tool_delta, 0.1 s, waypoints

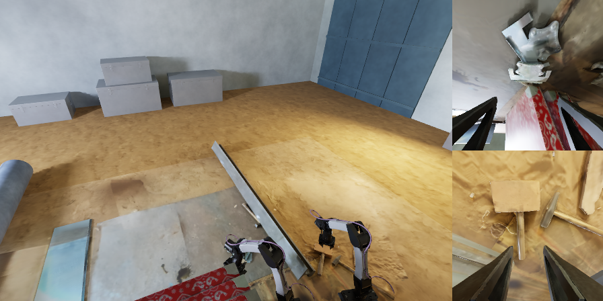R 722 1451 1040, 19 98 -2, 88 -19 -44, 45. L 44 1436 829, -22 94 -25, 77 1 -63, 89. Camera 1599, 0 52 85, 100 0 0

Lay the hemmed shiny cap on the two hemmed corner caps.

done
